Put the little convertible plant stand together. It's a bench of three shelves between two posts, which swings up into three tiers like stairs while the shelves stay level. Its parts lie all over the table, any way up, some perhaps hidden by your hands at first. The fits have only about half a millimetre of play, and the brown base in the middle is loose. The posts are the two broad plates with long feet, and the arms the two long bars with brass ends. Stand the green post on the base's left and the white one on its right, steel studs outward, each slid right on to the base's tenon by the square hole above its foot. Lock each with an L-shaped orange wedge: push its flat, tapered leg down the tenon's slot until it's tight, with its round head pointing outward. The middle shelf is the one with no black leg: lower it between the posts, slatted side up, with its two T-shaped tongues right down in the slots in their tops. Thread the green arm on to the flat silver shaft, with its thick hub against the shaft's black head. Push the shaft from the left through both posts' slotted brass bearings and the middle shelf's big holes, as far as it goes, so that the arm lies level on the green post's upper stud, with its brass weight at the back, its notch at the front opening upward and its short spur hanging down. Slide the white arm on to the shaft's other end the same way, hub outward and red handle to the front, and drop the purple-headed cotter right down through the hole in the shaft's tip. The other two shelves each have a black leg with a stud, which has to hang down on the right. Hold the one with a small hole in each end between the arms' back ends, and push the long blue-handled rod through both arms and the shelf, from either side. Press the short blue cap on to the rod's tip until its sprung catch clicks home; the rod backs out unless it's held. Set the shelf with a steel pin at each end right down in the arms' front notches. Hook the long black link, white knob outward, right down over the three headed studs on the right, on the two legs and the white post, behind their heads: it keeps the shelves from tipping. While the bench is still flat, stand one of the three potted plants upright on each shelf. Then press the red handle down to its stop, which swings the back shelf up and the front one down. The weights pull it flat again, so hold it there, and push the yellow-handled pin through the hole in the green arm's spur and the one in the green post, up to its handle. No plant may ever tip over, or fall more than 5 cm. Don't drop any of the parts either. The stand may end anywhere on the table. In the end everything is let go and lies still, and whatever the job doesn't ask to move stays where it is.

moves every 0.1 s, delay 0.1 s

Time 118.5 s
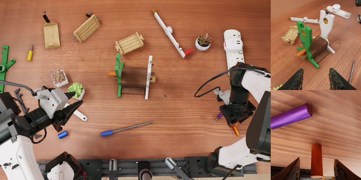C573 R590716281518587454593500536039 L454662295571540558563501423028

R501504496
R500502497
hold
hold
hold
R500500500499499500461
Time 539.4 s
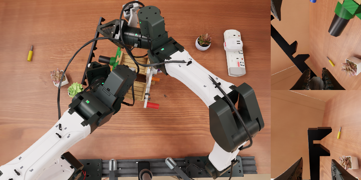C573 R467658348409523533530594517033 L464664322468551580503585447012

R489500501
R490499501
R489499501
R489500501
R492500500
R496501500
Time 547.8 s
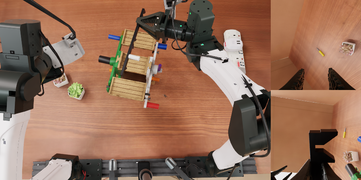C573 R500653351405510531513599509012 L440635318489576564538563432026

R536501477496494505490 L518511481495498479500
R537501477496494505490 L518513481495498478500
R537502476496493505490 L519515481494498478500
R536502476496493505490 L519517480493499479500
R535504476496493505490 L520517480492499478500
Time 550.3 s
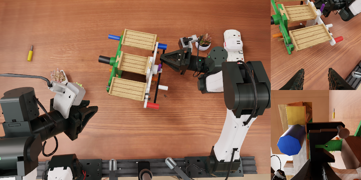C573 R518691340402498519497600498012 L468652284567557548571467438026

R497506505 L528512471488501469500
R497506505 L527513470487501470500
R497505503 L523514477490503479500
R497502502 L519516484492503488500
L512511496498503500500
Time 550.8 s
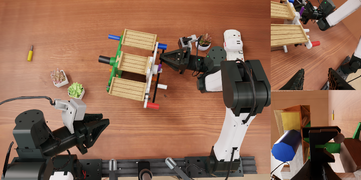C573 R517692341402498520497600497012 L478655276581537544558448438026

L504508505503502510500
L498508514508501516500
L496504519513501520500
L496503518516503522500
L495502518518503523500
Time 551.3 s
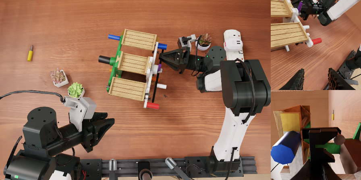C573 R517692341402498520497600497012 L478657279575548545564462433026

L493502520518503523500
L492503521518503524500
L485509521516504521500
L478515520514504517500
L475514516512505510500
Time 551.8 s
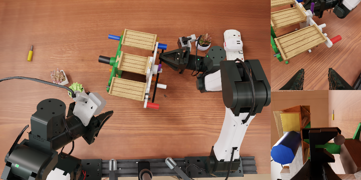C573 R517692341402498520497600497012 L472658288559558556571495430026

L478514509509508503500
L483515503507511498500
L487515500506513494500
L489510499507514491500
L491506500509514490500
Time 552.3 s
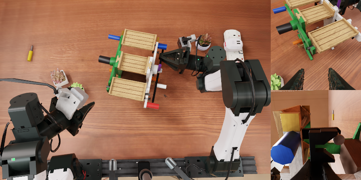C573 R517692341402498520497600496012 L460662292557556560573499432026

L499503499509514491500
L501498499511513492500
L500496499511510493500
L497494502511507494500
L498492502511506495500
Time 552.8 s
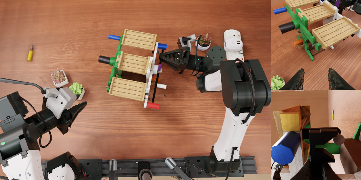C573 R517692341402498520497600496012 L455663293564550558568498427026

L499492501510506495500
L499491502510505495500
L497490503510504495500
L497489503510503495500
L500491502509503496500
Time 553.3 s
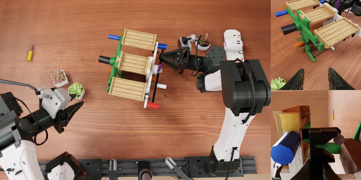C573 R517692341402498520497600496012 L453664294567546558566498425026

L503492501508503497500
L504492500507503497500
L504492500506502497500
L504492500505502497500
L504492500505502496500
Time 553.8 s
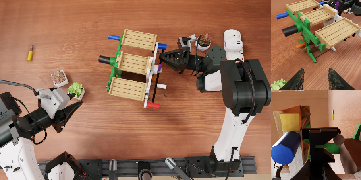C573 R517692341402498520497600496012 L453664294568545558565500424026

L504492500505502496500
L503493500505501497500
L502495500503501498500
L501498500
hold
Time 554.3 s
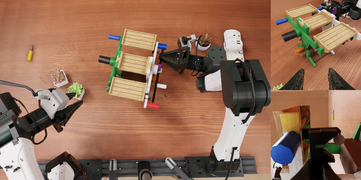C573 R517692341402498520497600496012 L454662294570541559564501423026

hold
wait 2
R498500500
R495501501
R493501501
R493501502
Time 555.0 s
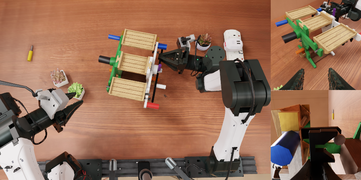C573 R515692341402498519497600496012 L454661294570540559564502423026

R493501503500501499490
R494500504
R494499504
R494497504503501499490
R495497504503501499490
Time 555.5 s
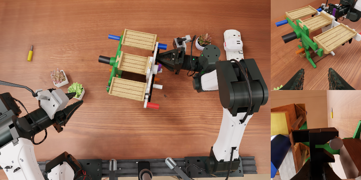C573 R512694341402500518498600492012 L454661294570540559564502423026

R497499503503501499490
R498499503504501500490
R499502503504502500490
R500505502503501500490
R500506502
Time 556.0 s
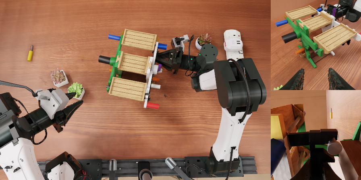C573 R511695341402500518499600493012 L454661294570540559564502423026

R501506502
R501505502503501500490
R501506501
R501503501
R501501501
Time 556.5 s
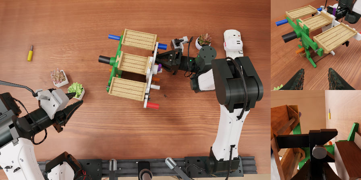C573 R511697342402500518498600494012 L454662294570541559564502423026

hold
hold
R501501500501501500527
R501501500501501500527
R501501500501501500518
hold
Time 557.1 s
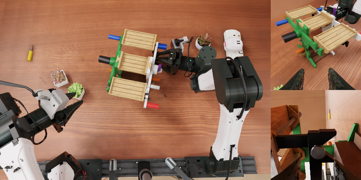C573 R511697342402499519498600495037 L454662294570541559564502423026

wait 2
R502495499
R504490498501500500500
R514489498502501500500
R525488497503502499500
R536487500507507497500
R544484504512511496500
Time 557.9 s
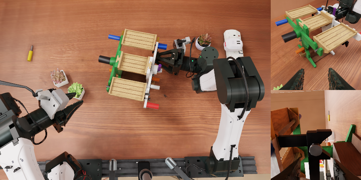C573 R516698343403501523499600493037 L454662294570541559564502423026

R531483503513508496500
R520485506513510494500
R514486509514513493500
R511486512517515490500
R509487514517517489500
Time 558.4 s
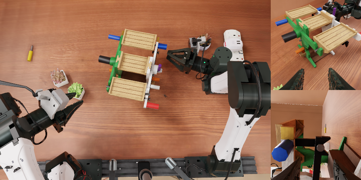C573 R526696347408504540508599507037 L454662294570541559564502423026

R511488515517518487500
R513490515517518485500
R514491514516518484500
R515491513516517483500
R517493511515517481500
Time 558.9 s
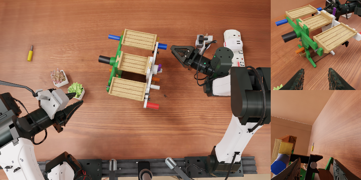C573 R531696352419512558527595518037 L454662294570541559564502423026

R518494510514516480500
R519494508513516479500
R520494507512515479500
R521495504511514478500
R522496503510514477500
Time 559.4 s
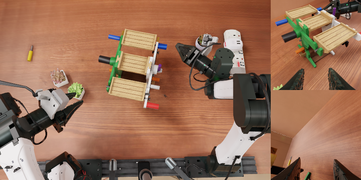C573 R540699356438524575555581519037 L454662294570541559564502423026

R522496501509513476500
R522497500508512476500
R524497498508511476500
R524498496506511475500
R525498494505510475500
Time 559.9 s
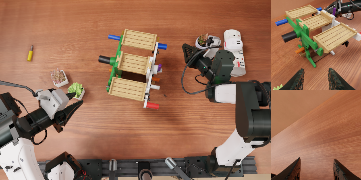C573 R548701356457534583577562514037 L454662294570541559564502423026

R525497493504510474500
R525497492503509474500
R525498490502509474500
R526497490502508474500
R526498489501508474500
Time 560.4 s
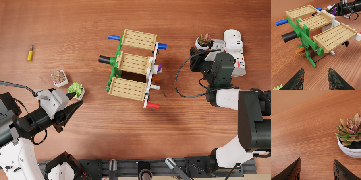C573 R557703353479544587594535505037 L454662294570541559564502423026

R525501494499507475500
R521503499499506478500
R518502502499504482500
R512500503500503487500
R508502506499502491500
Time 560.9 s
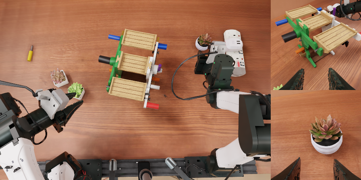C573 R565705352496550587600510499037 L454662294570541559564502423026

R506501509500501494500
R504500511500501495500
R503499510501501496500
R503498511501501497500
R503498511501500497500
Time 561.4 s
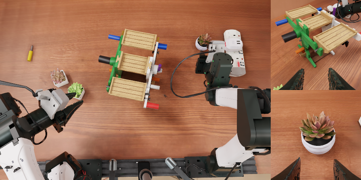C573 R567709354501552585600503497037 L454662294570541559564502423026

R501495509
R501494507
R500494505
R500493505
R500493505
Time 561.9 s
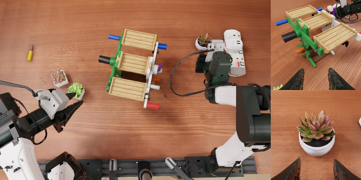C573 R568709355502552585600501497037 L454662294570541559564502423026

R500493505
R500494505
R500495503
R500497502
hold
hold
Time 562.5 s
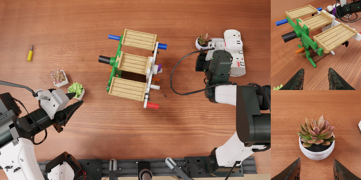C573 R568708356502551586600501497037 L454662294570541559564502423026

R500499500500500500540
R500500499500500500540
R500501502500500500526
R500502505500500500509
R501503507
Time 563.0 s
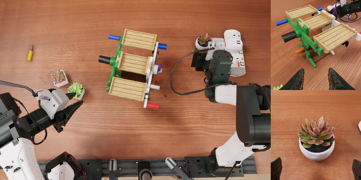C573 R568707357502550586600501497085 L454662294570541559564502423026

R501506507
R500507505
R501507506
R501507506
R501508507
